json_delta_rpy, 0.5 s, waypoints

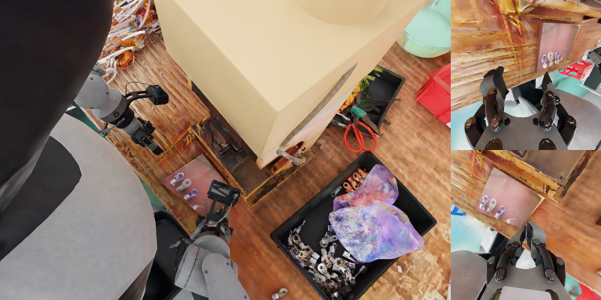R 212 -83 76, 41 39 -83, 48 -86 -16, 1. L 212 177 77, 17 -47 -87, -7 -88 47, 70. Camera 145 -192 954, 22 24 -95, 75 -67 0

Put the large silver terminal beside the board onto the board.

{"right": {"position": {"x": 1.6, "y": 35.6, "z": -4.2}, "rotation": {"roll": 16.2, "pitch": 9.3, "yaw": -9.0}, "grip": 0.00}, "left": {"position": {"x": -0.1, "y": 0.0, "z": 0.0}}}
